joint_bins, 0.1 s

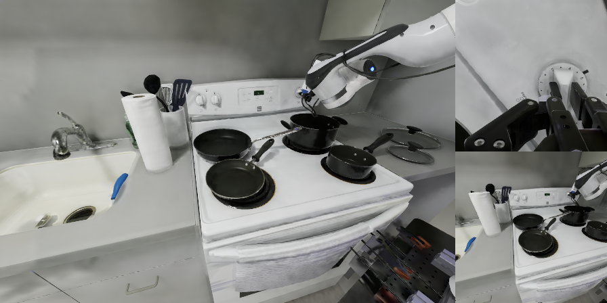R joints -44 34 44 -109 35 212 72, 780 -205 215, 89 -25 -38, 17 -60 78, 17. Camera 190 575 404, 75 -40 -53, -48 -88 -2

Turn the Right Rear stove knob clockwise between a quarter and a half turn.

128 128 128 128 128 128 128 0
